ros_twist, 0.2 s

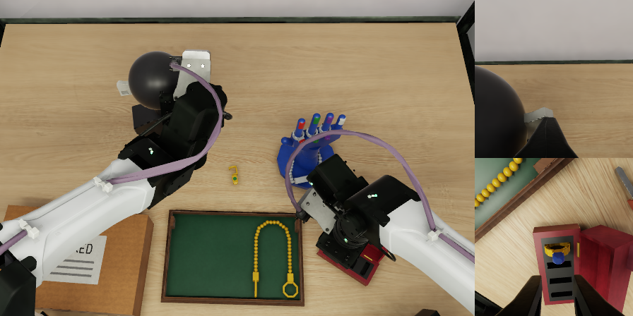R 183 -194 81, 3 -2 -100, 77 -63 4, 24. L 438 61 224, 92 -2 -38, -2 -100 -1, 0. Camera 6 -1 871, 40 -1 -92, -1 -100 1

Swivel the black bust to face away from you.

right_twist: {linear: {x: 0.000, y: 0.000, z: 0.000}, angular: {x: 0.00, y: 0.00, z: 0.00}}
right_gripper: {position: 0.024}
left_twist: {linear: {x: -0.109, y: -0.012, z: 0.011}, angular: {x: -0.01, y: 0.01, z: 0.01}}
left_gripper: {position: 0.000}
